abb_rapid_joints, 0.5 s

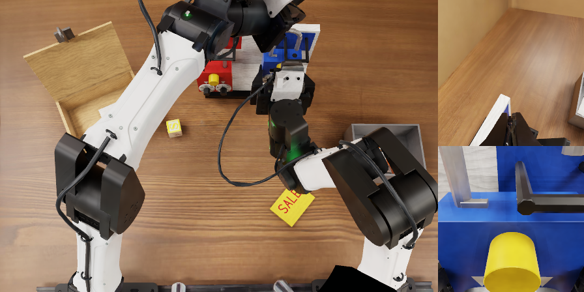R joints 28 114 39 63 30 5, 450 -104 129, 98 -4 -17, -4 -100 0, 76. L joints -30 120 116 -31 32 21, 461 -113 300, 35 -81 -47, -92 -39 0, 0. Camera 12 24 910, 33 0 -94, -2 -100 -1
T_ROB_R: MoveAbsJ [28.2,113.6,38.8,63.2,29.9,5.4], vmax, fine, tool0;
T_ROB_R: g_MoveTo 76.3;
T_ROB_L: MoveAbsJ [-29.6,119.9,116.0,-30.6,32.0,20.6], vmax, fine, tool0;
T_ROB_L: g_MoveTo 0.0;

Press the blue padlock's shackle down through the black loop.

T_ROB_R: MoveAbsJ [27.9,112.9,38.5,62.3,29.2,5.0], vmax, fine, tool0;
T_ROB_R: g_MoveTo 59.5;
